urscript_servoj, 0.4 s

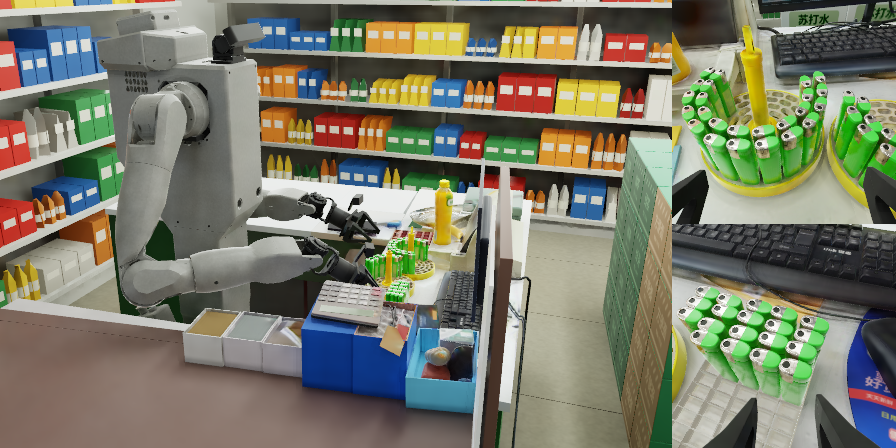R joints -4 -32 35 110 -40 -35 -21, 556 -82 86, 77 31 -55, 38 -93 0, 33. L joints -31 4 2 -126 4 26 -1, 445 238 119, 93 -1 -36, -2 -100 -2, 89. Camera 1004 -1660 877, -32 88 -34, 94 34 0
servoj([-0.0720, -0.5638, 0.6122, 1.9183, -0.6947, -0.6091, -0.3676]) # right
rq_move(162) # right
servoj([-0.5475, 0.0765, 0.0287, -2.1943, 0.0687, 0.4528, -0.0118]) # left
rq_move(3) # left

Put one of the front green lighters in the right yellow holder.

servoj([-0.0798, -0.5602, 0.6130, 1.9098, -0.6953, -0.6091, -0.3728]) # right
rq_move(160) # right
